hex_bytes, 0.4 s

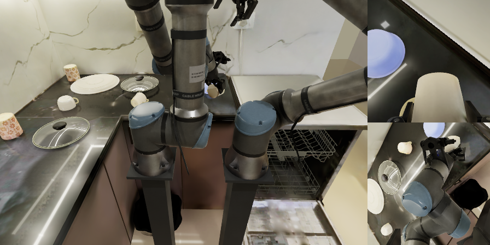R 134 122 805, -40 85 35, 57 53 -62, 88. L 153 488 992, 32 87 37, 69 5 -72, 66. Camera 579, -1 57 82, 100 3 0

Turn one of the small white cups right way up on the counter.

80080080080080080000380B8017EC7F07FA7D6B30
